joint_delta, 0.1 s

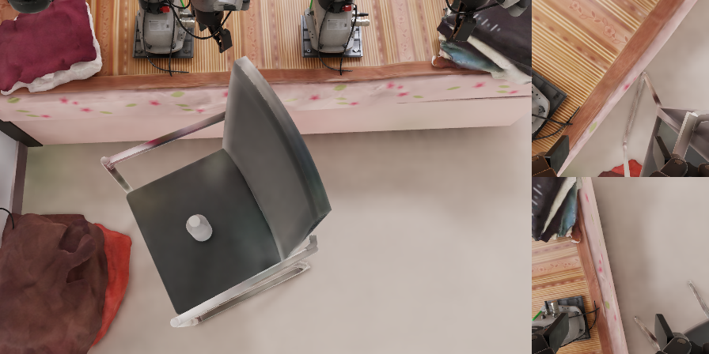R joints -68 -54 -47 -116 -37 77 -11, -342 -509 489, -1 -2 -100, -99 17 1, 89. L joints -68 -78 -55 -154 -57 84 -39, -251 85 276, -6 4 -100, -78 -63 2, 89. Camera -980 -72 1459, 26 1 -96, 0 -100 -1

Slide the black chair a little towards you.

R404431505515453489493500 L408464474512428473423500
